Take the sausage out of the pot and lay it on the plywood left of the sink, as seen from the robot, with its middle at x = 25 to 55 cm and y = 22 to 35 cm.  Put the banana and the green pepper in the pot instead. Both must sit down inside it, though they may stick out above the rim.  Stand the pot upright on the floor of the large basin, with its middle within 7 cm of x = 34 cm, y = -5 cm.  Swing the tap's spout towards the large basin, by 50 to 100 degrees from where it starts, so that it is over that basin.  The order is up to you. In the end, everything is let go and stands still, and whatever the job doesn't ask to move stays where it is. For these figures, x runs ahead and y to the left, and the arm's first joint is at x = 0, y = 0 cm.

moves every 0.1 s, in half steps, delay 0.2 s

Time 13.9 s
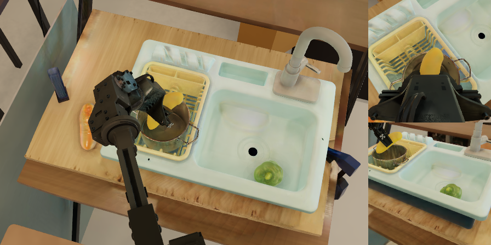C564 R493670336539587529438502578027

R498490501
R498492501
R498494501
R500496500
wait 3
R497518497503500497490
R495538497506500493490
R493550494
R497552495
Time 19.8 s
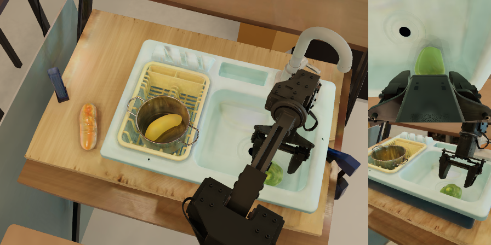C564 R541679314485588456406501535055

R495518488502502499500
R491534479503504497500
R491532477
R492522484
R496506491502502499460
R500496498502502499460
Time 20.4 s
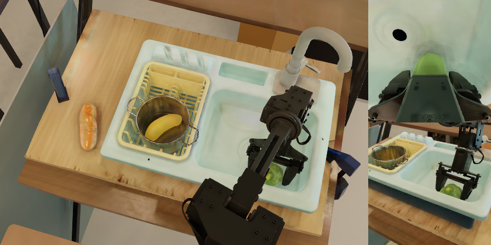C564 R540688310485588455406501534055

R502492500503502497460
R502492500502502499460
R500492500502502499460
R500492502
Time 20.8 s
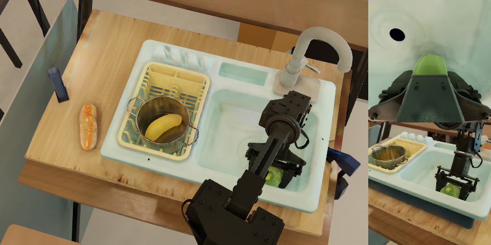C564 R540688309484588455406501535048

R500494500
R500496500
hold
hold
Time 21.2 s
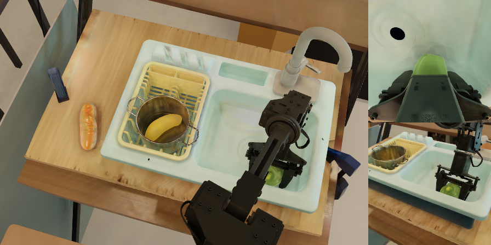C564 R540687309485589456406501535048

hold
R493472511
R486446523502502500490
R455434540514510495490
R428428548521518489490
R398438553527520484490
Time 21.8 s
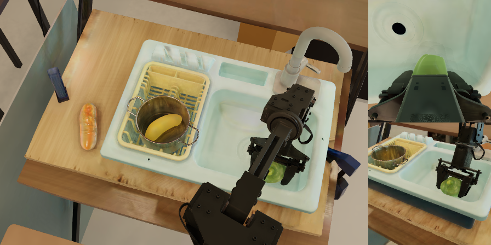C564 R536679313484591461410504544048

R388448554532524481490
R380458551534526480490
R376466550534528480490
R375478547530524479490
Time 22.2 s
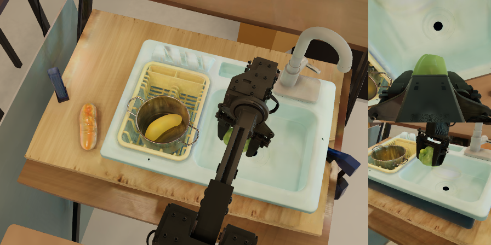C564 R519670322491598480423506563048

R375490545528520480490
R398526537518512484490
R422556524511506488490
R456568510501500494490
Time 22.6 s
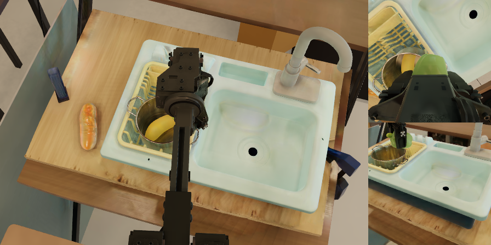C564 R498668332502600502438500578048

R477570501497496497490
R492556498
R494540499
R494522499
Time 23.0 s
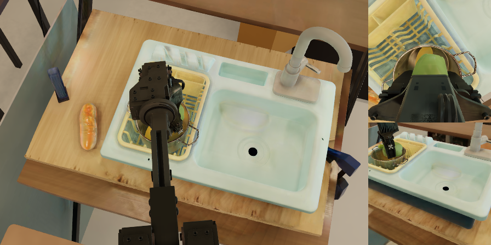C564 R493679333505600504440500580048

R494514499
R494508500
R494508500
R494508500
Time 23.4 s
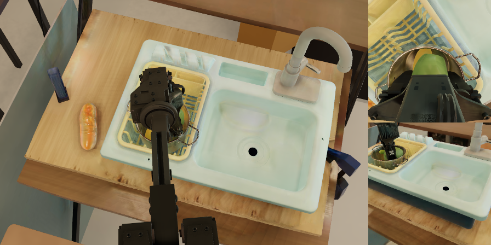C564 R493680333505600504440500580048

R494510500
R494506500
R496504499
hold
hold
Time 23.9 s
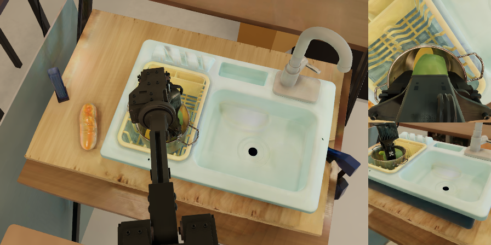C564 R492681333505600503439501579048

hold
hold
R500500500500500500514
R500498500500498500509
R500500500500498500508
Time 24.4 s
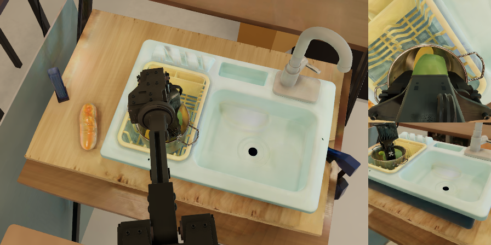C564 R492681333505600503439501579051

hold
hold
hold
hold
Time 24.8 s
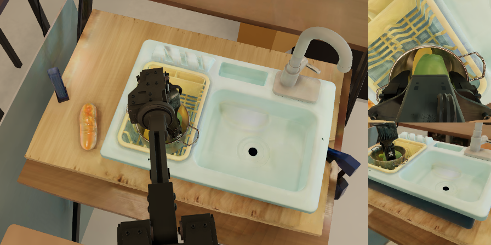C564 R492681333505600503439501579055

R500472502
R502446500502498500500
R500434500
R500430502
R494448515503512503500
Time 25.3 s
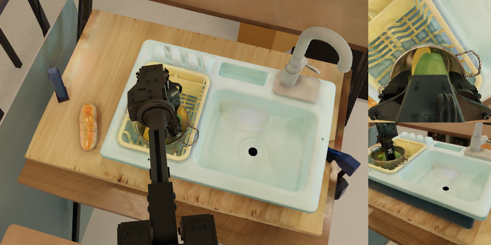C564 R492675333506600501438502579055

R489466526500524506500
R494488542498552508461
R497508553494572509461
R498520549494560507474
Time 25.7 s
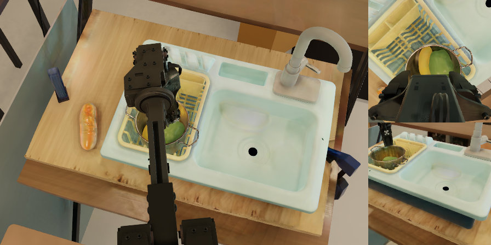C564 R491668337504600503454499589043

R496524540497542505493
R501514521497522505500
R504504507497508503500
R503498503
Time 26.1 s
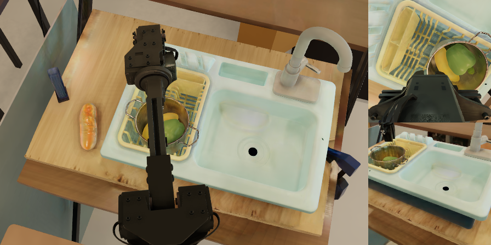C564 R489672345501600499483501599017

R503496503
R504496501
R504496501
hold
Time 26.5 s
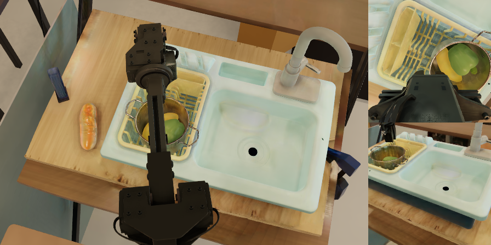C564 R489672345501600499483502599017

hold
hold
hold
hold
